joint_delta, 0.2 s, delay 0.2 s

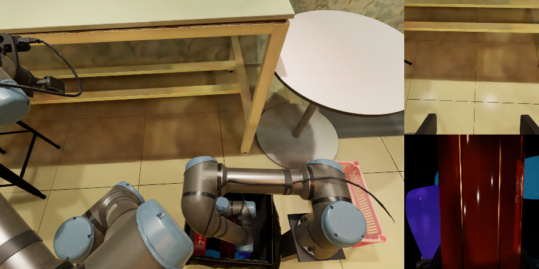R joints -7 -183 -117 18 106 -87, 88 -117 154, -32 -15 -94, 17 96 -21, 72. L joints -45 -54 -110 -86 73 40, 371 453 1035, 46 2 -89, 3 -100 0, 87. Camera -123 15 1548, 53 -1 -85, -5 -100 -2

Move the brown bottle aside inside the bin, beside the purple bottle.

R459600462251501363460
